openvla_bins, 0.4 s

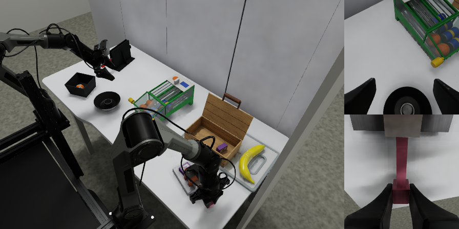R 129 299 814, 8 79 61, 88 -35 33, 20. L -271 -192 1069, 63 47 62, 14 72 -68, 80. Camera 836, 0 -69 -73

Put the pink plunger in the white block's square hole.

127 128 128 129 128 126 40 128 128 128 128 128 128 204
